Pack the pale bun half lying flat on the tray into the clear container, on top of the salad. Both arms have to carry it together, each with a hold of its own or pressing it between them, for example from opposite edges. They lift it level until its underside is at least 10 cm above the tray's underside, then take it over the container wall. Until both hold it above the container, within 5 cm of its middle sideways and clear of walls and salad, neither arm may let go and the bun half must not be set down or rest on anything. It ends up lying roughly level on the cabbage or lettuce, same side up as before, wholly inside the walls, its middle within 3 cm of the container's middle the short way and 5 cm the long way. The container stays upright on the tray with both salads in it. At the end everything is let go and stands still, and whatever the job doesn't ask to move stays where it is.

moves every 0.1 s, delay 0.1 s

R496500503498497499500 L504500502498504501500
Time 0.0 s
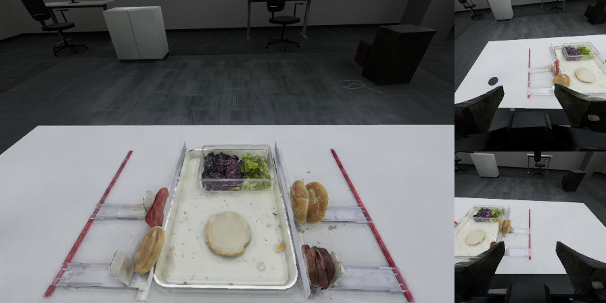C540 R572552277507553585600493496100 L424555276494559581600507502100

R493499506497493498500 L508500505496507503500
R487499511494487496500 L516500509493513505500
R481497515492483495500 L523498513492519506500
R477494519493480494500 L528495517492522505500
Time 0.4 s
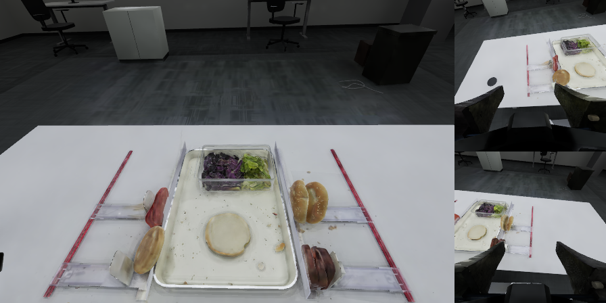C540 R569554279500560580599490507100 L427556278499566575599513490100

R475491521494478494500 L530493518493524504500
R474492522495477495500 L531494519493525504500
R473493522495477495500 L532495519494525504500
R472494522495478496500 L533496519494525503500
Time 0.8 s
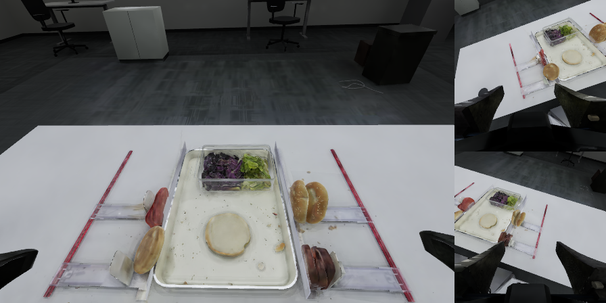C540 R562553284487567573595487530100 L434556283512573567593516467100

R472495523496477496500 L534497520495525502500
R471497525496478497500 L535498521495525501500
R470499526497478497500 L535499522495525500500
R471502527497479497500 L537501522496526500500
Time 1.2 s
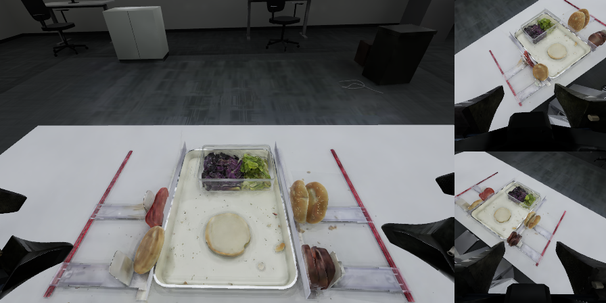C540 R552554290470574561582488555100 L444558288525580554579515441100

R471504527497478497500 L538503523497526499500
R466507527497477499500 L537506524497524498500
R464509527498476500500 L538508525497524498500
R474505520500484501500 L528504518499517498500
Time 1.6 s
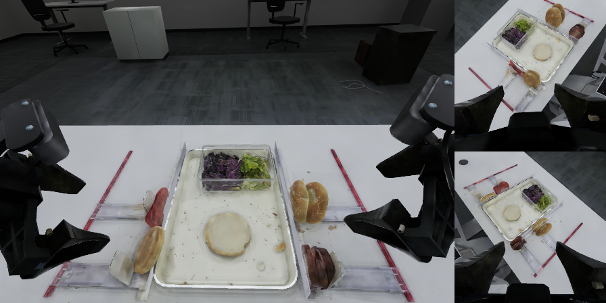C540 R543558297460579546565490575100 L454561295538584539559510420100

R475508520500485501500 L528506518499516497500
R472512521499484501500 L530510519498517496500
R474512520499484501500 L528510518499516497500
R473515519500485501500 L529513518500516496500
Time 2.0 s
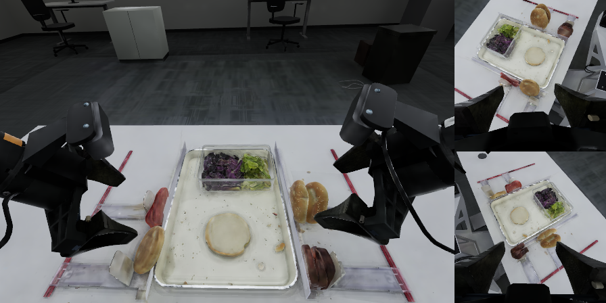C540 R533564303451581532548494588100 L464566301547585525540505408100

R472520519499485501500 L530517519499515496500
R471521519499484501500 L531519520500516496500
R471525518499485501500 L530522519500515497500
R471528516500485501500 L529524517500514497500
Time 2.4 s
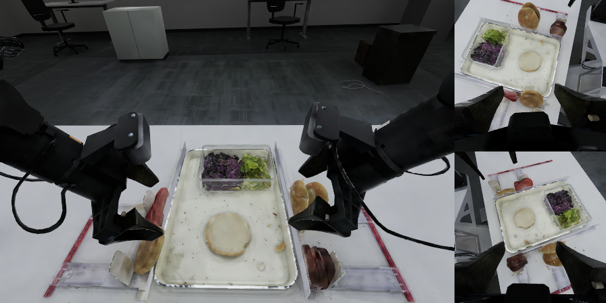C540 R526571307447582521533498594100 L471573306552584516526502404100

R471530515500486501500 L529526516500514497500
R479521512501490501500 L522519513500510497500
R481522510501491501500 L520520511500509497500
R482524509500491501500 L519521509500508497500
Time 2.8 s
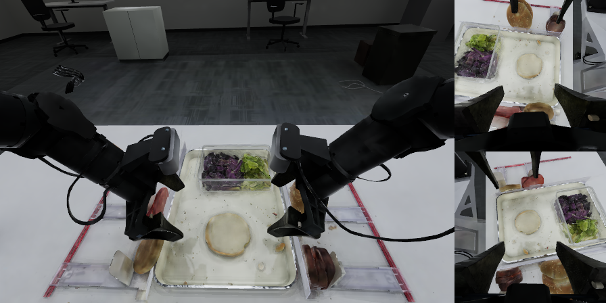C540 R518582310444582510518500598100 L478583311555583507512500401100

R482525508500491500500 L519522508500508498500
R484522507500492500500 L517519508501507498500
R486517506501494501500 L515515507501506498500
R488513505501495501500 L513512505501505498500
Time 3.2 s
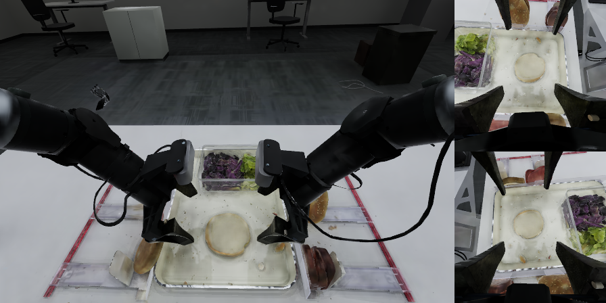C540 R514590311444583505510501600100 L481590313556583502504500400100

R490510505501496501500 L511510504500504498500
R492508504 L510508503500503499500
R493507504500498501500 L509506503
R494507504500498500500 L509506503500502499500
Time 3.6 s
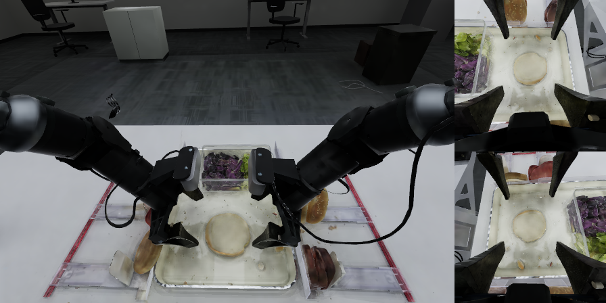C540 R512594311444583502505501600100 L483594313556583500500500400100

R494507504 L508506503
R493507503501498501500 L508506503500502498500
R495505503 L508504502
R496502503 L507501502
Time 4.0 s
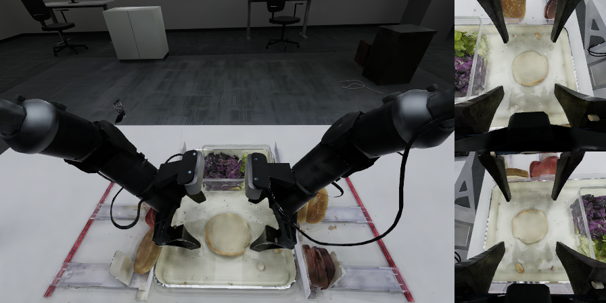C540 R510597311444583500503502600100 L484596314556583498498499400100

R497500503 L506499502
R497500503 L506499502
R497500502 L505499501
R498500502 L505499501
R498500503 L505499501
R498500503 L505499501
R498500502 L505499501
R498499503 L505499501
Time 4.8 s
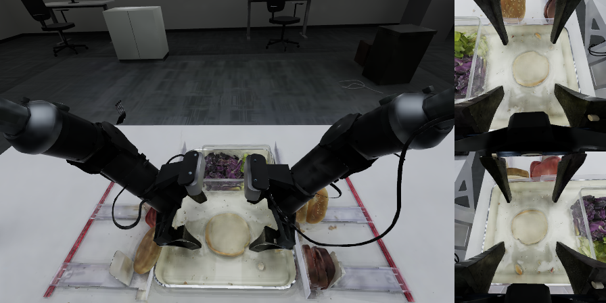C540 R510597312444583500503501600100 L485597314556583498497500400100

R498499503 L505499501
R498499503 L503499501
R498500502
R498500502
